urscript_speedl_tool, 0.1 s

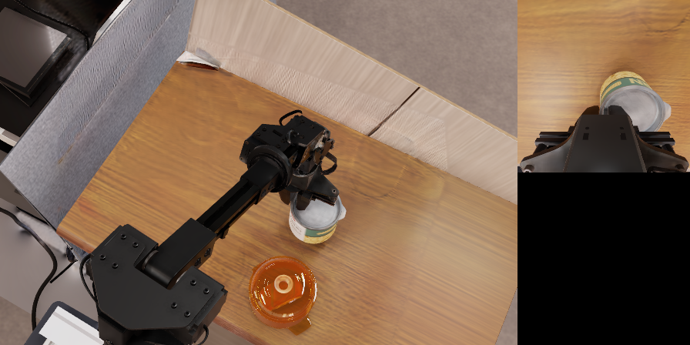R 49 784 338, 0 100 0, 90 0 -44, 8. Camera 870, 0 90 43, 100 0 0

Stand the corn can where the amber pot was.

speedl(in_tool([0.020, -0.119, -0.006, 0.00, 0.00, -0.25]), a=5)
rq_move(255)
